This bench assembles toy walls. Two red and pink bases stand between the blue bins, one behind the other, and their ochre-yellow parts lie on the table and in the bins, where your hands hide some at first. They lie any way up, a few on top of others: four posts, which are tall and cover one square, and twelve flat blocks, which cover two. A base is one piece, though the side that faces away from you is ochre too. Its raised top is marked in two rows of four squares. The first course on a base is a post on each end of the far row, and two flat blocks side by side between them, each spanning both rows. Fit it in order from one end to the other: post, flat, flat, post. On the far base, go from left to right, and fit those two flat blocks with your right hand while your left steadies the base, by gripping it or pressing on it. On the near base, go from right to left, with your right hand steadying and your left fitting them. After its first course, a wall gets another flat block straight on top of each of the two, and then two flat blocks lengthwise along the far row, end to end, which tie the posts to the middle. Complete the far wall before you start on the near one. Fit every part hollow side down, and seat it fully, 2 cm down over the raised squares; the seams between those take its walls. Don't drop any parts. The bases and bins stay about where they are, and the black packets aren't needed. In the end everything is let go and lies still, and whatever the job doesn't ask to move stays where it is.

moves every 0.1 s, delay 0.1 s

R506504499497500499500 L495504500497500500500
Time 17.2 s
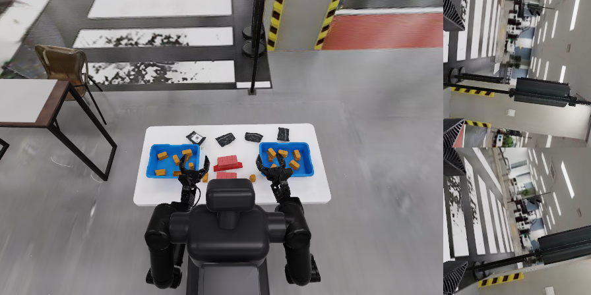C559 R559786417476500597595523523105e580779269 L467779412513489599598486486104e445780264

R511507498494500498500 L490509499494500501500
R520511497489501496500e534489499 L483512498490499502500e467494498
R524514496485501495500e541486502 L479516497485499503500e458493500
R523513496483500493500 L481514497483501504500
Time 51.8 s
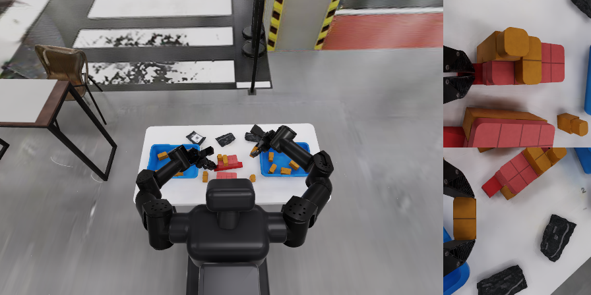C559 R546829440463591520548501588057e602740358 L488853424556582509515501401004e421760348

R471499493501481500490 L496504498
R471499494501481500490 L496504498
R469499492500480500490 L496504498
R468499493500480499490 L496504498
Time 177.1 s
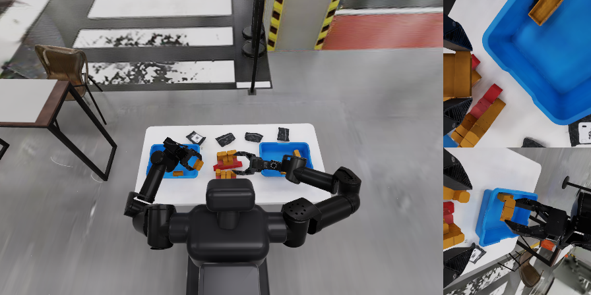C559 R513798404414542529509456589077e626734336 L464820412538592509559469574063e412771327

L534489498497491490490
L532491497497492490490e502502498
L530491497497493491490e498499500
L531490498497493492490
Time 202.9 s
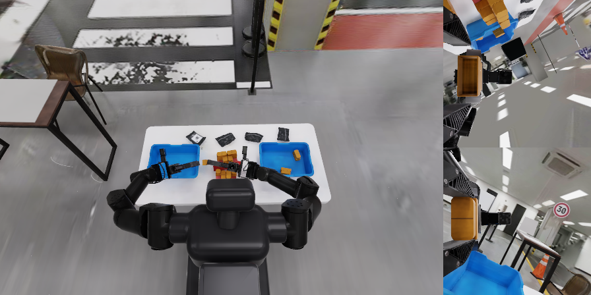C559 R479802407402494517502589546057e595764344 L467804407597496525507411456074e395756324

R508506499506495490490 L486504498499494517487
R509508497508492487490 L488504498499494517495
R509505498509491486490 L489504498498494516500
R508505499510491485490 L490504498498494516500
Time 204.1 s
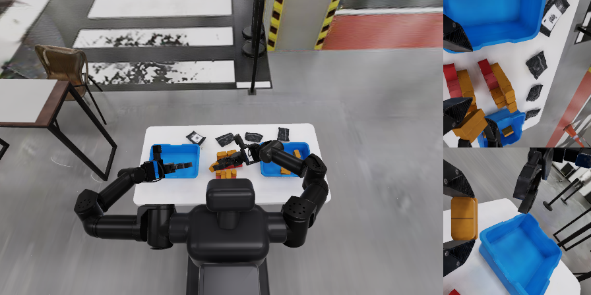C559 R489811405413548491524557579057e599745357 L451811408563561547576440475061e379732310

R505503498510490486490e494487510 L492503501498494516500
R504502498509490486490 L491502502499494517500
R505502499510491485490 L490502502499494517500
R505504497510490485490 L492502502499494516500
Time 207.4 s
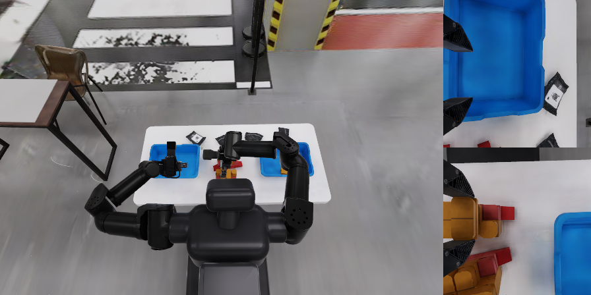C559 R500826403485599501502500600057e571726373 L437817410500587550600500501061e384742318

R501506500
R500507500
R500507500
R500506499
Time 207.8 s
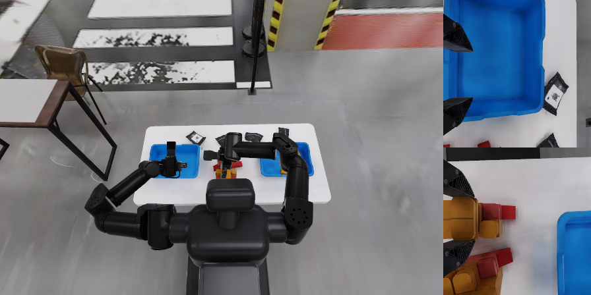C559 R500829403485599501502500600057e571728373 L437817410500587550600500501061e384742318

R500505499
R500504500e500508498
R501504500e500509498
R499503498
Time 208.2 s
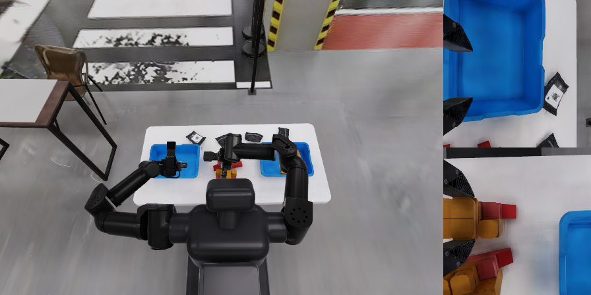C559 R500831403485599501502499600057e571730372 L437817410500587550600500501061e384742318

R501503500
R501503501
R500504501499500501490
R501504501500500504490
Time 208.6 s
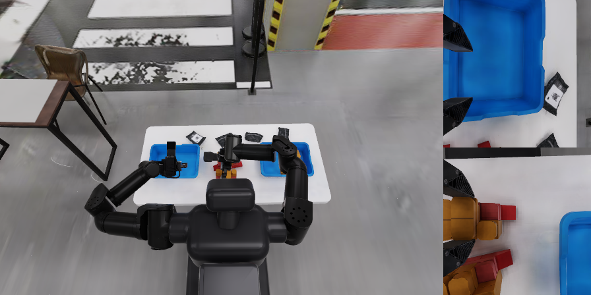C559 R499832403484599500502500600057e572732372 L437817410500587550600500501061e384742318

R503505499500500506490
R503504499500501508490
R502503500500501508490
R502504500500500505490
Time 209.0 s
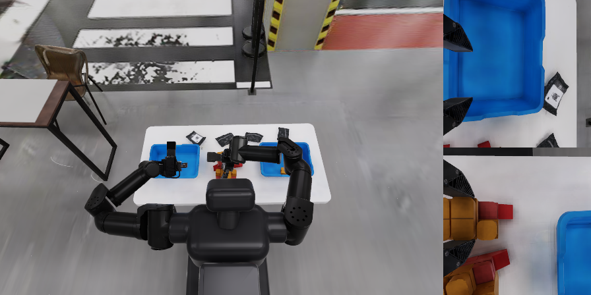C559 R500834403476597501502500600057e577733370 L437817410500587550600500501061e384742318

R501505499
R501506498
R503507498
R503506499
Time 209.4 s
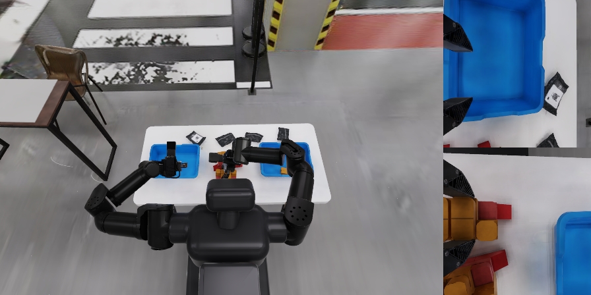C559 R500836403473596501502500600057e580735369 L437817410500587550600500501061e384742318

R503504499
R500500500
hold
hold
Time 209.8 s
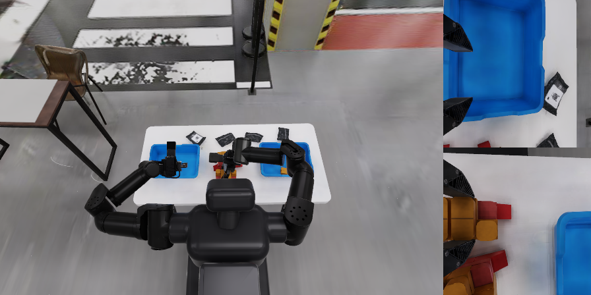C559 R500836403473596501502500600057e580735369 L437817410500587550600500501061e384742318

hold
hold
R501500500500500500514
R501500500500500500514
R501501500500500500512
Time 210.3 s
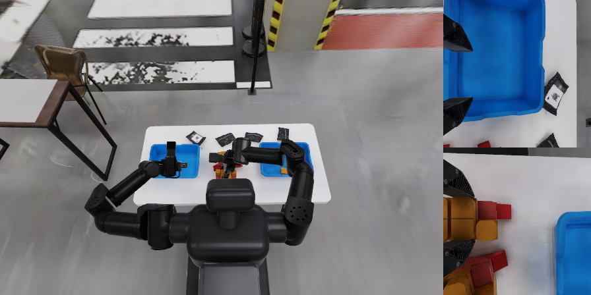C559 R500836403473596501502500600064e580735369 L437817410500587550600500501061e384742318

R500500500500500500505
hold
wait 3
R500493500
R500485500
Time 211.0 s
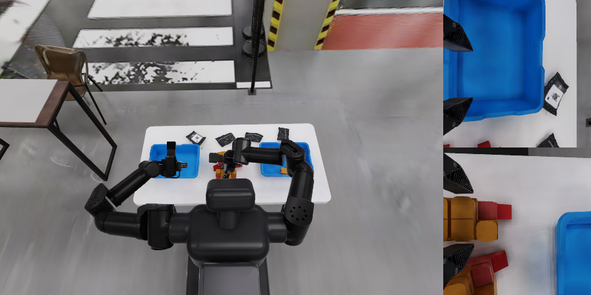C559 R500836403473596501502500600069e580735369 L437817410500587550600500501061e384742318

R514479505500502501500
R527476509501504501500
R536485512501507501471
R533492510501507502471
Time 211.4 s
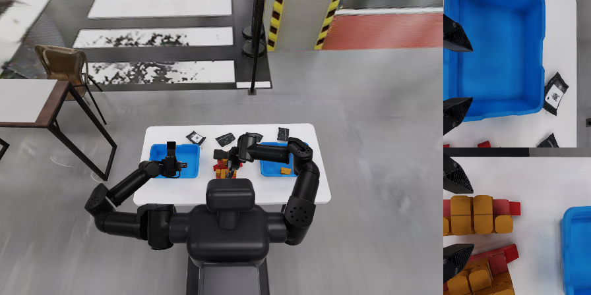C559 R508829405473596502506499600066e587731368 L437817410500587550600500501061e384742318

R534497509501508502478
R520498505501505501492
R520500505501506501500
R526500506501508502500
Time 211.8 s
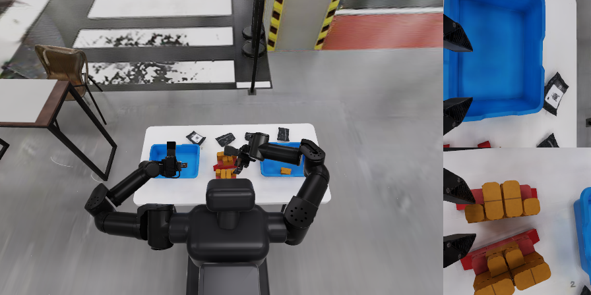C559 R519828408472596507515498599041e597730364 L437817410500587550600500501061e384742318

R537501509501511502500
R521500505500506502500e516506488
R520500505500507501500e514507488
R526500507501510502500
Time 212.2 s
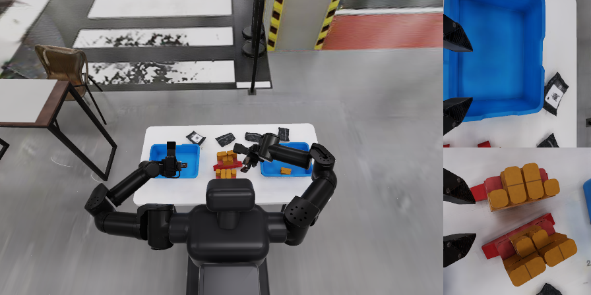C559 R531828412470595511527497596041e606731358 L437817410500587550600500501061e384742318

R536501510502512502500
R521500505501507502500
R520500504500508502500
R526499508501511502500
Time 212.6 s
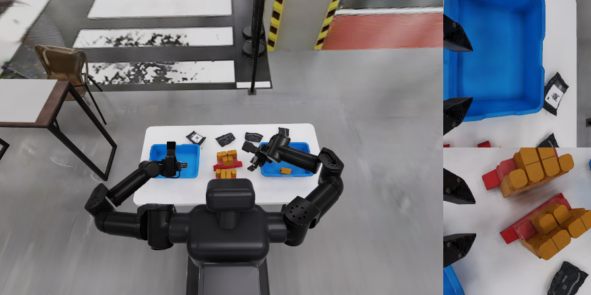C559 R541828414471594516539496592041e612732353 L437817410500587550600500501061e384742318

R536500510502513502500
R534500510502513502500
R536501510501513502500
R532501510501512502500
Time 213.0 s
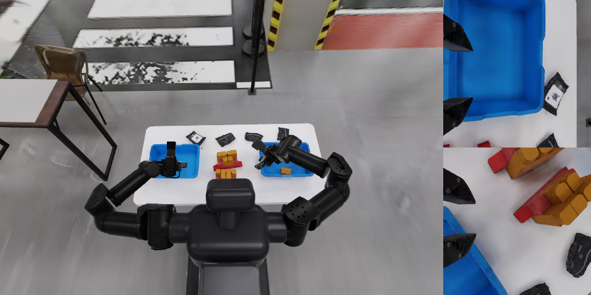C559 R555829418472593523554495584041e618732348 L437817410500587550600500501061e384742318

R534501510502513502500
R534500509502513503500e512504482
R534500509502513502500e510504484
R533501510502513502500
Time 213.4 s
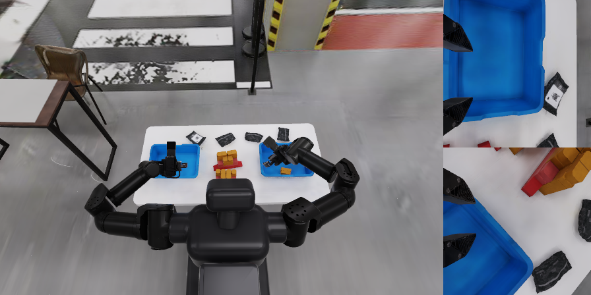C559 R570829422474591532570495571041e623732341 L437817410500587550600500501061e384742318

R534501510501513502500
R536501509501513502500
R534500510502512502500
R536501510502512502500
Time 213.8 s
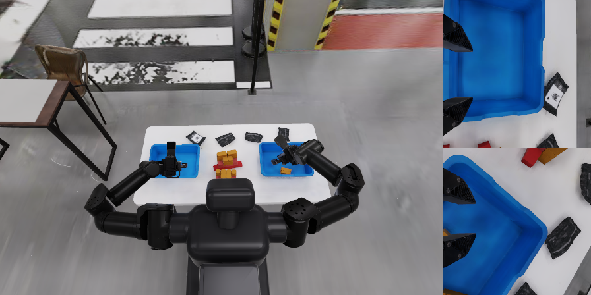C559 R583829426478590538582496558041e626732337 L437817410500587550600500501061e384742318

R537501510502513502500
R524500506501508501500
R523500506501507501500
R529500509501509502500
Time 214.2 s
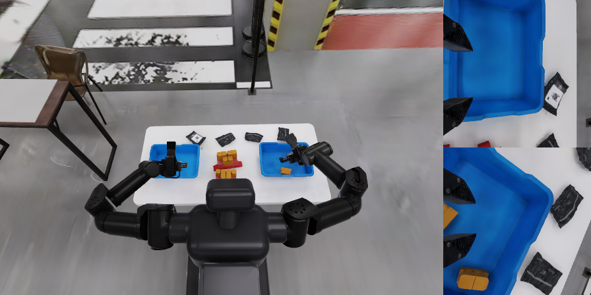C559 R593830429481589542588497547041e627732334 L437817410500587550600500501061e384742318

R538501510501512502500
R524500506501508501500
R523500507501507501500
R529501509501508502500
